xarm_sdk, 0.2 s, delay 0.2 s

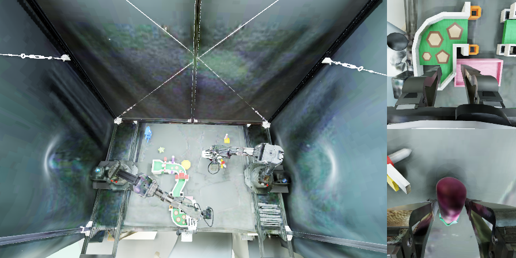R 146 -146 26, 8 0 -100, -1 100 0, 32. L -230 17 64, 2 21 -98, 100 5 3, 31. Camera -234 9 1226, 45 -1 -90, 2 -100 2
right.set_servo_cartesian([146.2, -146.2, 25.5, -180.0, 4.7, -179.6])
right.set_gripper_position(418)
left.set_servo_cartesian([-229.6, 17.3, 63.7, 178.4, -12.2, 93.1])
left.set_gripper_position(410)

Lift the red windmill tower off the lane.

right.set_servo_cartesian([146.2, -146.2, 25.8, -179.9, 4.7, -179.5])
right.set_gripper_position(0)
left.set_servo_cartesian([-202.1, 21.3, 77.0, 164.8, -9.4, 107.4])
left.set_gripper_position(415)
